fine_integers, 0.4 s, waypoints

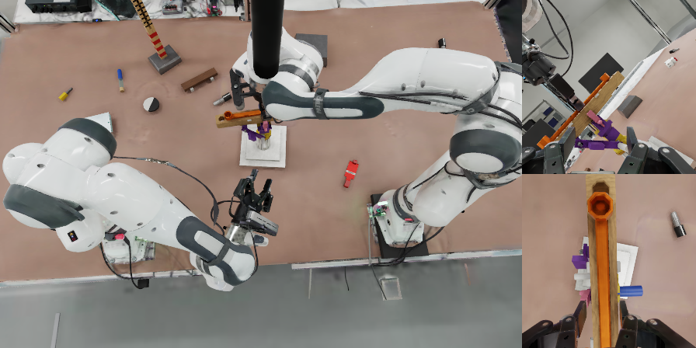R 297 -23 313, 3 0 -100, 99 11 3, 40. L 83 -5 278, 92 -40 -3, -30 -64 -70, 61. Camera -177 11 1164, 29 -1 -96, -6 -100 0
29741,-2338,31341,20782,23287,241,3993,8294,-519,27752,-17301,11692,-19886,6078

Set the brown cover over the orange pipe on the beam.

27741,-3293,37116,17106,23905,319,4027,13568,11880,20639,-17375,11671,-15799,7332
